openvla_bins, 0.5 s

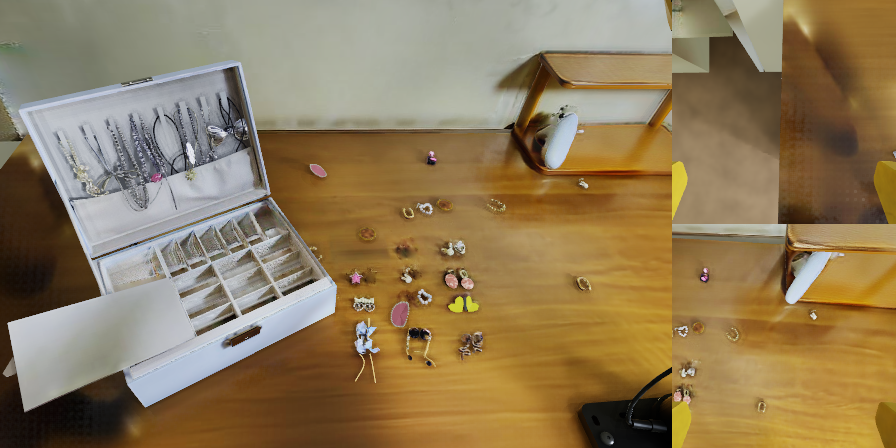R 376 -201 418, -11 26 96, 99 -6 13, 94. L -500 -159 332, -7 29 95, 100 -5 9, 94. Camera 453, 4 -70 -71

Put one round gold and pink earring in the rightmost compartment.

91 147 146 121 106 102 228 128 128 128 128 128 128 255
